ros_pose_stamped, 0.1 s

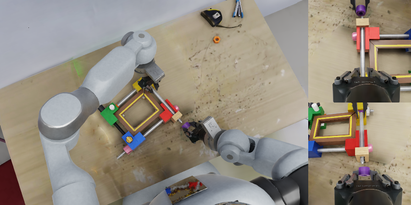R 250 -145 46, 46 20 -86, 26 -96 -8, 30. L 426 -89 62, -25 -7 -97, -28 96 0, 19. Camera 145 41 1239, 20 -9 -98, -42 -91 0
right_pose: {position: {x: 0.2500, y: -0.1446, z: 0.0455}, orientation: {x: -0.958, y: -0.116, z: -0.251, w: 0.075}}
right_gripper: {position: 0.0299}
left_pose: {position: {x: 0.4259, y: -0.0887, z: 0.0616}, orientation: {x: 0.138, y: -0.982, z: 0.018, w: 0.130}}
left_gripper: {position: 0.0186}

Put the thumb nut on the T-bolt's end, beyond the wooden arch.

right_pose: {position: {x: 0.2503, y: -0.1378, z: 0.0474}, orientation: {x: -0.958, y: -0.117, z: -0.252, w: 0.074}}
right_gripper: {position: 0.0000}
left_pose: {position: {x: 0.4247, y: -0.0894, z: 0.0567}, orientation: {x: 0.135, y: -0.982, z: 0.017, w: 0.130}}
left_gripper: {position: 0.0184}
